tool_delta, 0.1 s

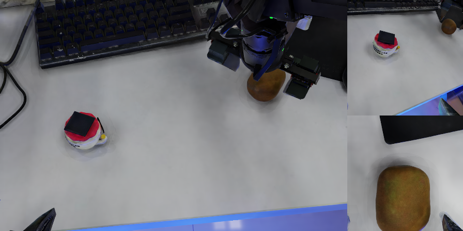R 142 575 458, 16 95 27, 86 0 -52, 83. L -185 514 205, 43 39 81, 90 -30 -33, 83. Camera 624, 0 83 55, 100 0 0

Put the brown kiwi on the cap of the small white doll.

R503500525500502501493 L500500500
